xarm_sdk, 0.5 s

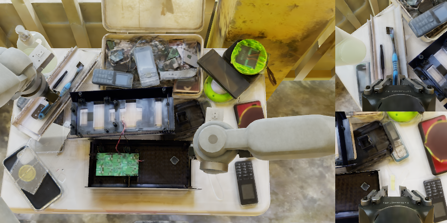R 320 -70 49, 9 -2 -100, -17 -99 0, 26. L 516 334 37, 13 -11 -99, -65 -76 0, 15. Camera 89 40 1244, 29 -1 -96, -4 -100 0
right.set_servo_cartesian([320.1, -69.6, 48.8, 179.9, -5.2, -9.9])
right.set_gripper_position(217)
left.set_servo_cartesian([516.0, 334.1, 37.3, -179.8, -9.9, -40.3])
left.set_gripper_position(121)

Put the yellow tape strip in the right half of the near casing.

right.set_servo_cartesian([318.6, -69.5, 37.8, 179.8, -5.1, -9.9])
right.set_gripper_position(213)
left.set_servo_cartesian([515.7, 333.8, 37.2, -179.9, -9.9, -40.4])
left.set_gripper_position(0)
